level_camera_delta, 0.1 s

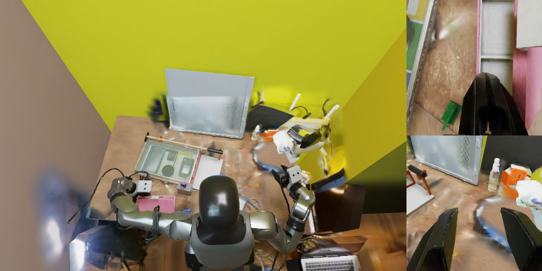R 293 968 391, -42 32 85, 90 3 43, 42. L -275 1088 322, 48 88 -1, -2 0 -100, 0. Camera 1156, -2 87 50, 100 2 0

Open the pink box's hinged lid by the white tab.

R484504507497494497499 L497499492499500501500
